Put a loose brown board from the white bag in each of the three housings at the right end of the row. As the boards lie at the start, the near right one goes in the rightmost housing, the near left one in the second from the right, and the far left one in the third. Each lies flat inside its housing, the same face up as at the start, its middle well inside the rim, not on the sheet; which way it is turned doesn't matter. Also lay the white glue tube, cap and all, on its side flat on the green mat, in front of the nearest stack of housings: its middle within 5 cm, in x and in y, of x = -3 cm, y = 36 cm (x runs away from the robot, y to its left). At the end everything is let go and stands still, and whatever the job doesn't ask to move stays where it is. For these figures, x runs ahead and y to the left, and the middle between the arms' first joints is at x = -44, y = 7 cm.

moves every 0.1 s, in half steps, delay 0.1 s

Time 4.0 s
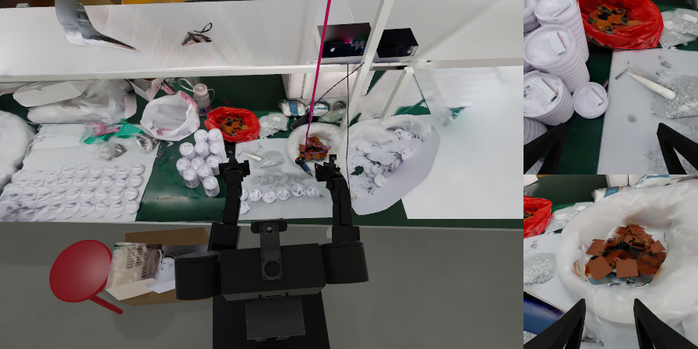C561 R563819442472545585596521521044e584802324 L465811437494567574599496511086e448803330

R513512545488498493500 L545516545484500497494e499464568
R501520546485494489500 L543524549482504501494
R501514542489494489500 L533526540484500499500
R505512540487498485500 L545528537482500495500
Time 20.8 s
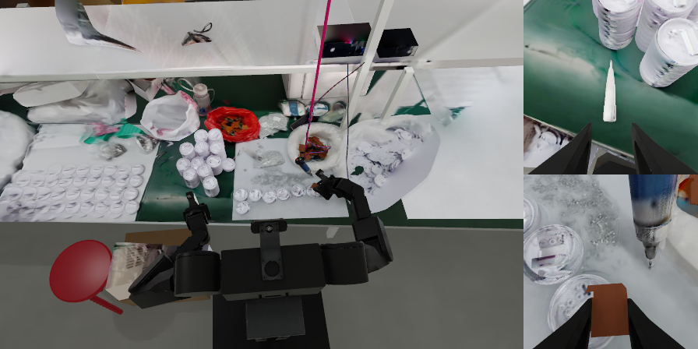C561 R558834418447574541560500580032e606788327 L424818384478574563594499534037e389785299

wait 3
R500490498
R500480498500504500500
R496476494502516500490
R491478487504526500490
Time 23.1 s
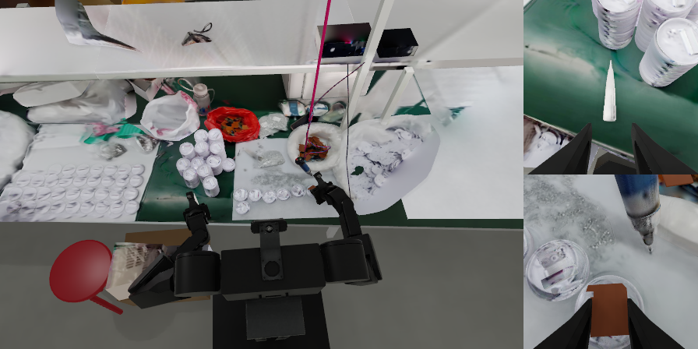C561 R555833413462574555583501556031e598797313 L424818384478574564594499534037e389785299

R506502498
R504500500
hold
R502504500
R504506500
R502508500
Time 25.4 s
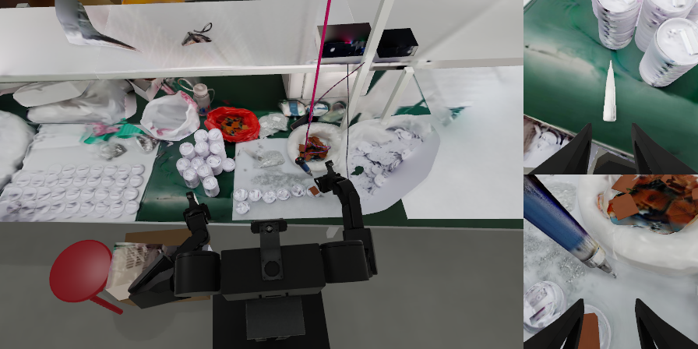C561 R562826426459567562590518540047e595797320 L424818384478574564594499534037e389785299

R505488565501510516500
R501484568505508510500
R497490572505506508500
R492494562502504506500
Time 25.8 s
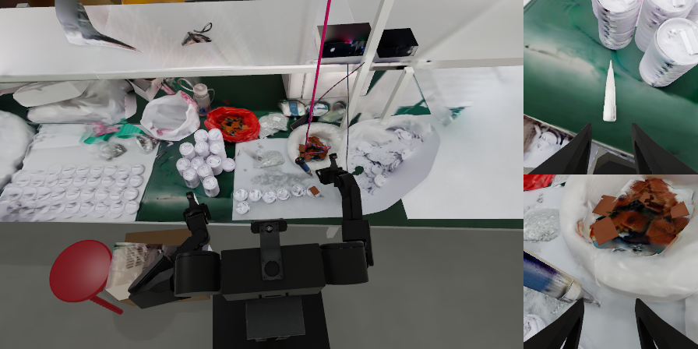C561 R564825436458563565590525535047e593796328 L424818384478574564594499534037e389785299

R481488563504496498500
R467490566507488490500
R470490556504490494500
R466482552507484492500
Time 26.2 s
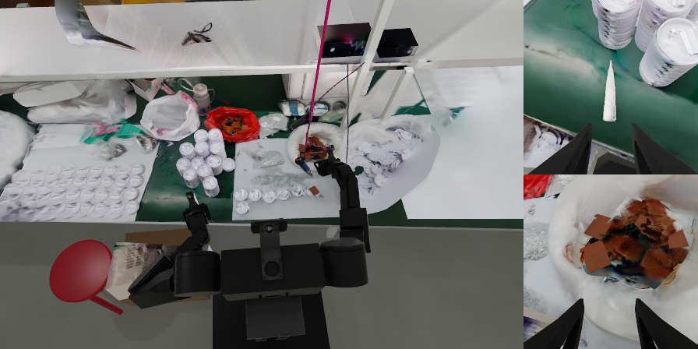C561 R562825448458562566590521538047e591792339 L424818384478574564594499534037e389785299

R463492547507476484500
R464494550507472482500
R473488546507472482500
R490494527503484488500
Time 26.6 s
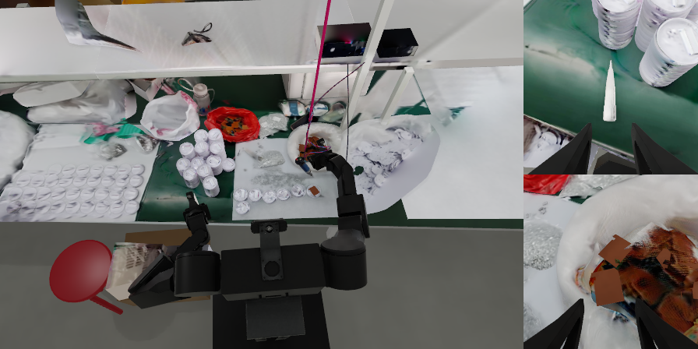C561 R554824455452563561583510555047e590785350 L424818384478574564594499534037e389785299

R499504520499488490500
R495508518501482488500
R496504522501484490500
R502488524500492494500
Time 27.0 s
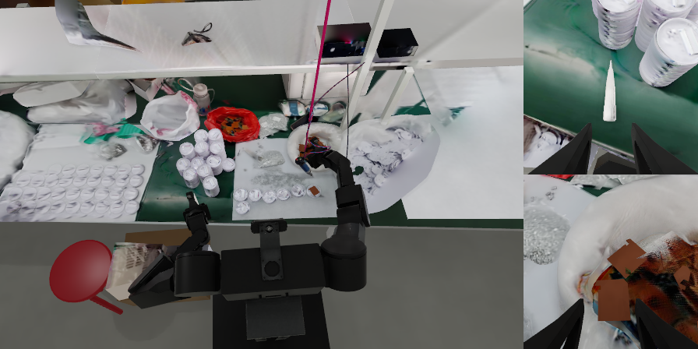C561 R550827458448566554575504566047e589779359 L424818384478574564594499534037e389785299

R503496516498494494500
R497504510499492492500
R495504510499492492500
R491498513501492492500
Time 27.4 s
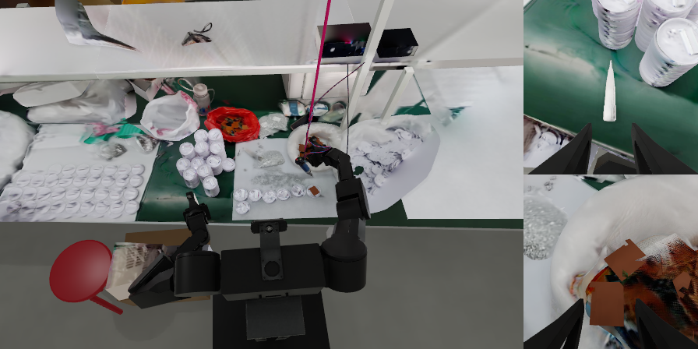C561 R551829459449570550572502570047e589774364 L424818384478574564594499534037e389785299

R487496515499492492500
R483492513500494496500
R485488511
R489490507
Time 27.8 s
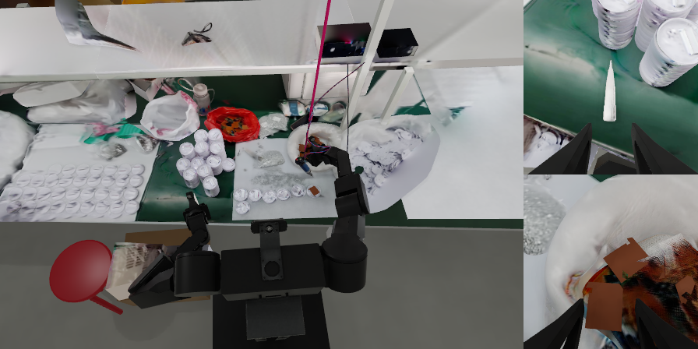C561 R550830460450572548570500572047e588771366 L424818384478574564594499534037e389785299

R489490507
R489490507
R489490507
R491488507
R493488508
R498492506
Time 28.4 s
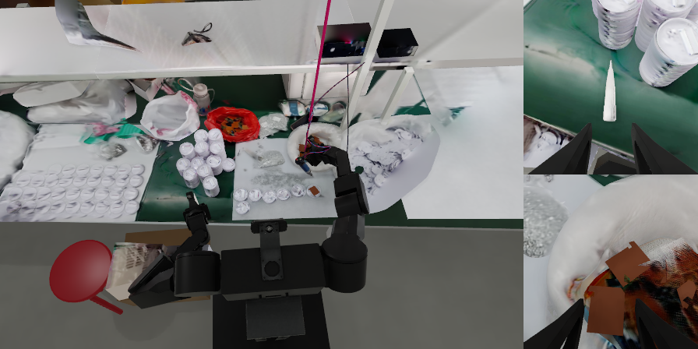C561 R549830460450572548569500572047e587771367 L424818384478574564594499534037e389785299

R498496502
hold
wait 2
R496500500498498502500
R492500499
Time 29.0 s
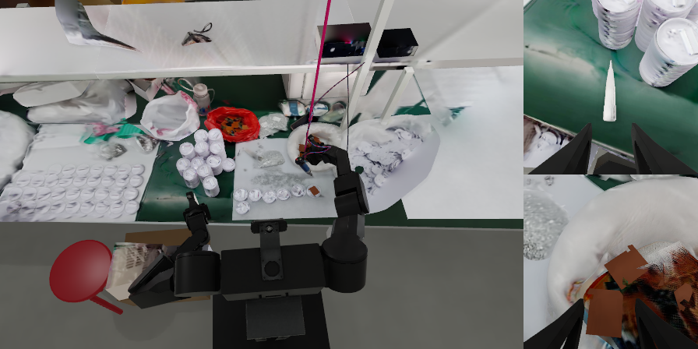C561 R549829461450572548569500572047e587771367 L424818384478574564594499534037e389785299

R496504502
R498508500
R502516498
R504516498
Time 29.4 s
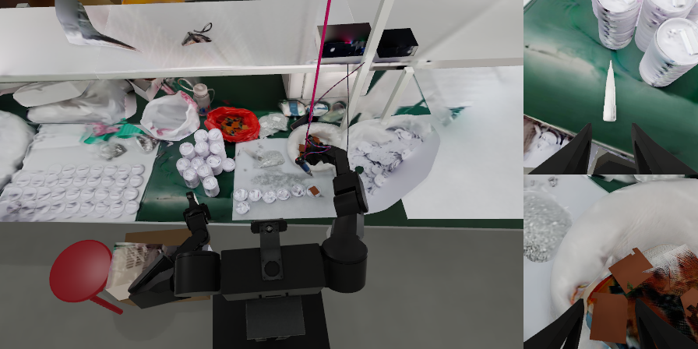C561 R548830461449571548568500573047e586770368 L424818384478574564594499534037e389785299

R504516498
R502516498
R502518498
R502516496498498500479
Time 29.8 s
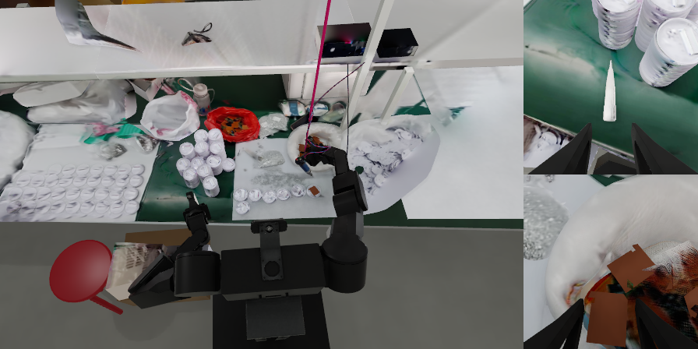C561 R548831461448571548568500573047e585769369 L424818384478574564594499534037e389785299

R503516492496498500479
R505512492496500500489
R504508494498502500494
R504508494498502500494
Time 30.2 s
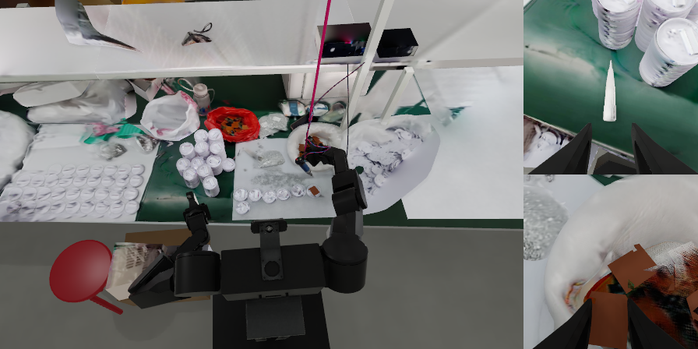C561 R548832462448571548568500573032e585768370 L424818384478574564594499534037e389785299

R502506496498500500494
R502504496498500500504
R502506496
R502506496
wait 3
R506488498500506500500
R510474497498512502500
R517464483503518508490
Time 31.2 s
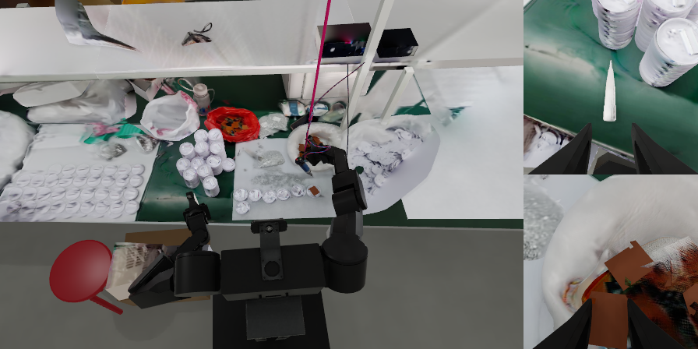C561 R548832461450573547570502571032e585770368 L424818384478574564594499534037e389785299

R535456480505528508490
R546458473505528510490
R540460471505526514490
R540466467503526516490
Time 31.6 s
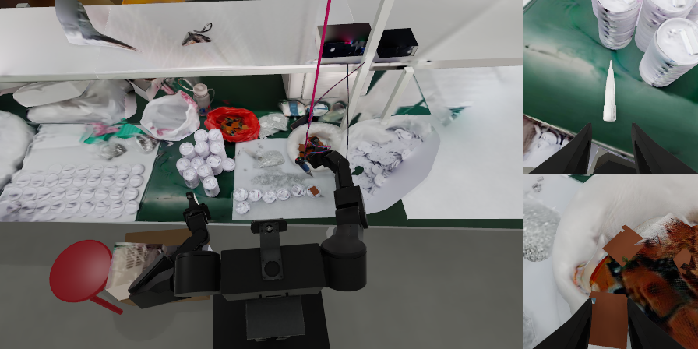C561 R553828455455571555584512554032e589784353 L424818384478574564594499534037e389785299

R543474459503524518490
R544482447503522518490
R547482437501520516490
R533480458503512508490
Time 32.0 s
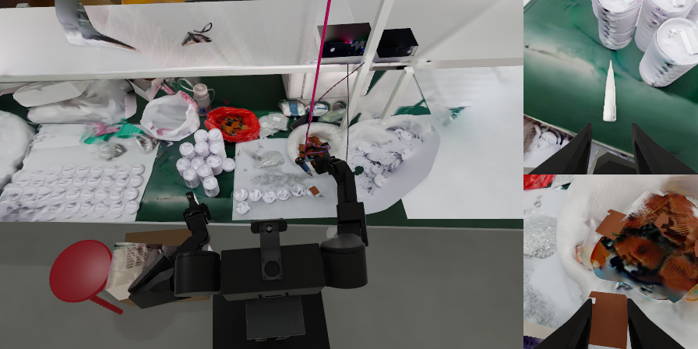C561 R559827444454566559588527538032e590792340 L424818384478574564594499534037e389785299

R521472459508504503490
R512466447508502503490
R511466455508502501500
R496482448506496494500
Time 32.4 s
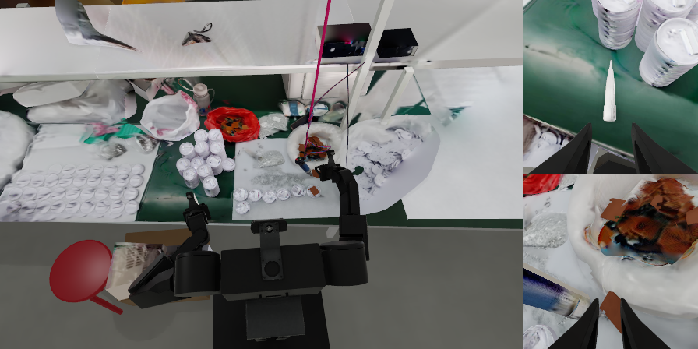C561 R560826434453564561588530536020e591797329 L424818384478574564594499534037e389785299

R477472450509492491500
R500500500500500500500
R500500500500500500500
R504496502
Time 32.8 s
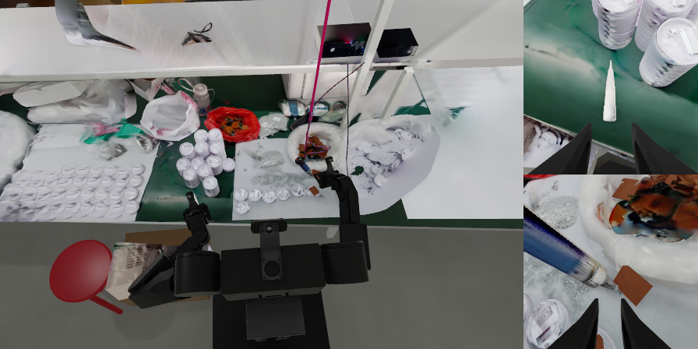C561 R559827429454566559588529537020e591799323 L424818384478574564594499534037e389785299

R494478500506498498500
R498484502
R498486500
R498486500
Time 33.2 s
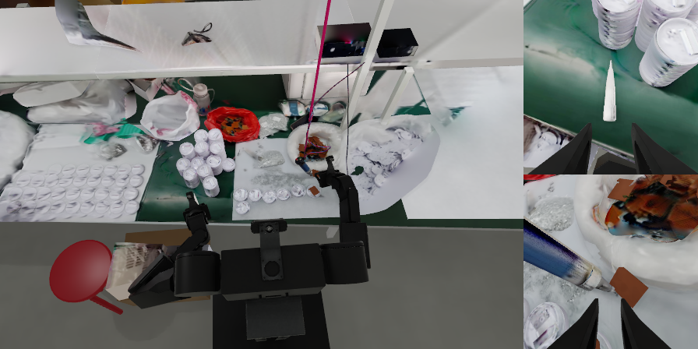C561 R559826430454566559588529537020e591799324 L424818384478574564594499534037e389785299

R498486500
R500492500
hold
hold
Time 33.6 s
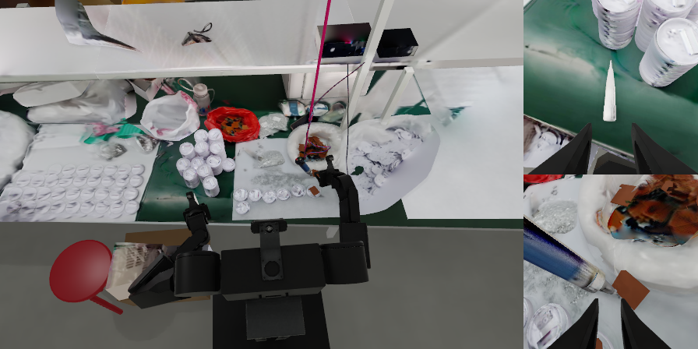C561 R559825430454565560588528538020e592798324 L424818384478574564594499534037e389785299

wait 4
R506502502501488492508
R510506505501476486508
R527512512499476480513
R534506523499478480509
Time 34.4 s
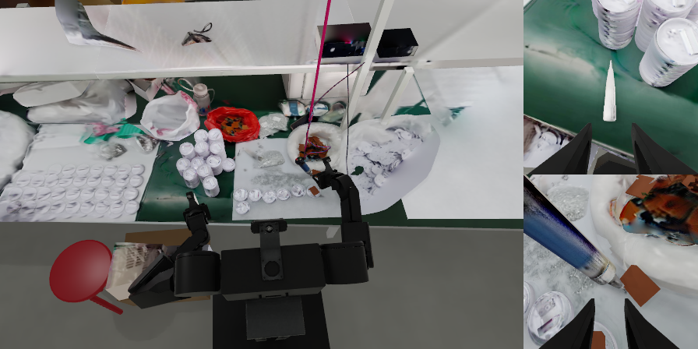C561 R558826428450568554584523549029e594796325 L424818384478574564594499534037e389785299

R527502522501476482513
R525508520503478482509
R527514520501480482505
R525512520501480482500
